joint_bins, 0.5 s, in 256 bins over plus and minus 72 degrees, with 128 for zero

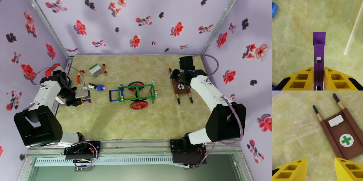R joints 9 86 66 -35 6 29, 386 -270 162, 57 -3 -82, -33 -92 -20, 39. L joints 14 84 62 -66 15 89, 251 328 114, 8 -24 -97, -96 -27 -1, 12. Camera -106 -5 847, 50 -1 -86, -1 -100 0

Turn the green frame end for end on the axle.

152 151 169 84 132 198 109 128 128 128 128 128 128 0
